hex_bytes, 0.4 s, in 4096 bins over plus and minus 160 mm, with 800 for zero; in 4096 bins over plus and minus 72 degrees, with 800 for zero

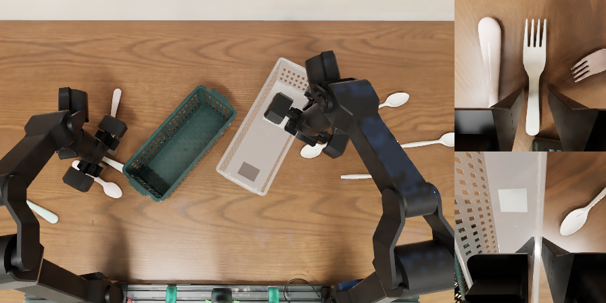R 160 662 227, -16 98 10, 86 19 -47, 5. L -313 741 182, 0 100 0, 45 0 89, 32. Camera 753, 0 96 27, 100 0 0

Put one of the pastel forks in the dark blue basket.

51476A817806811854FFF7FC8017F3800800800BC2
